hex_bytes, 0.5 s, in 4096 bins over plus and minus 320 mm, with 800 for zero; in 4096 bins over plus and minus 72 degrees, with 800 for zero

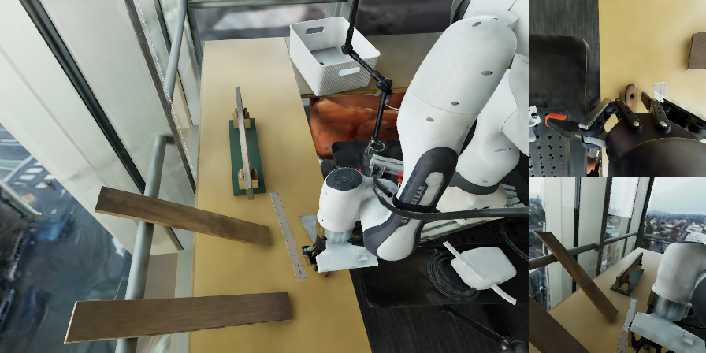R 171 808 283, 2 98 -18, -99 0 -11, 48. Camera 827, 0 80 60, 100 0 0

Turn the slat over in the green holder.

8297FB6AA80780480A017
